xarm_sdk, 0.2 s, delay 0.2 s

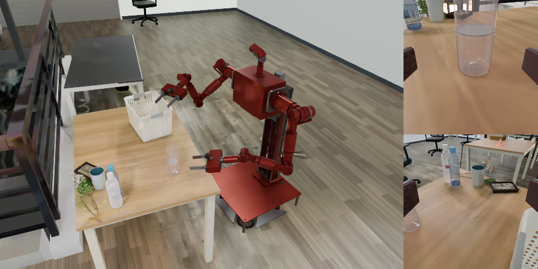R 607 -271 310, 87 44 -24, 45 -89 0, 94. L 603 130 98, 77 -60 -21, -61 -79 0, 94. Base. Head -14 34. Camera 1262 1368 1260, -41 -71 -56, -87 50 0
right.set_servo_cartesian([607.0, -271.2, 310.4, 179.0, -76.0, 27.7])
right.set_gripper_position(848)
left.set_servo_cartesian([603.0, 129.8, 97.7, -179.8, -77.6, -37.9])
left.set_gripper_position(850)
base.move(0.0, 0.0, 0.0)
head.move(-13.9, 33.9)

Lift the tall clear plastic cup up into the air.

right.set_servo_cartesian([607.1, -271.3, 310.7, 179.0, -76.0, 27.8])
left.set_servo_cartesian([603.1, 129.9, 97.7, -179.8, -77.6, -37.9])
base.move(7.4, -2.7, 0.2)
